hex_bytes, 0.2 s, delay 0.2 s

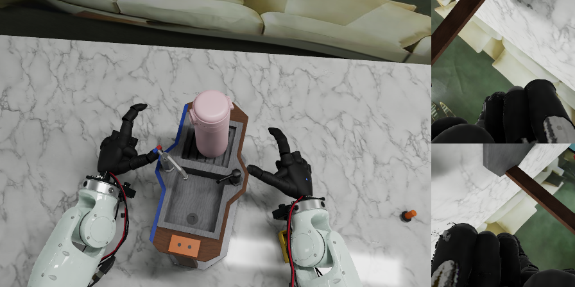R 108 1010 325, -89 8 45, -45 -22 -86, 91, tips -33 -92 196, -21 -207 196, -10 -138 116, 10 -132 107, 20 -121 92. L -145 983 373, 94 6 35, -35 3 94, 97, tips -48 99 191, -43 215 197, -10 135 108, 3 134 100, 19 124 92. Camera 1122, 0 94 34, 100 0 0

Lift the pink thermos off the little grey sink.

7609426E17847027315918AE7767FB8888977EF8008008008008008008008008006C883982697C7E580513A82781D80C8287E280C800800800800800800800800800
